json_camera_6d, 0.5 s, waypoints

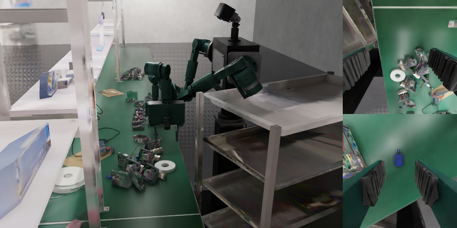R -103 66 2196, -1 94 34, 56 -28 78, 38. L -21 105 1438, 0 94 35, -100 3 -9, 80. Camera 891, 0 -94 -34
{"right": {"position": [-0.103, 0.066, 2.196], "rotation": [-0.830, -0.197, 0.522, 0.558, -0.283, 0.780], "gripper": 0.038}, "left": {"position": [-0.021, 0.105, 1.438], "rotation": [0.094, 0.350, -0.932, -0.996, 0.035, -0.088], "gripper": 0.080}}

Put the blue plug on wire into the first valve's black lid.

{"right": {"position": [-0.101, 0.122, 2.212], "rotation": [-0.839, -0.189, 0.510, 0.544, -0.280, 0.791], "gripper": 0.037}, "left": {"position": [-0.021, 0.105, 1.438], "rotation": [0.094, 0.350, -0.932, -0.996, 0.032, -0.088], "gripper": 0.080}}
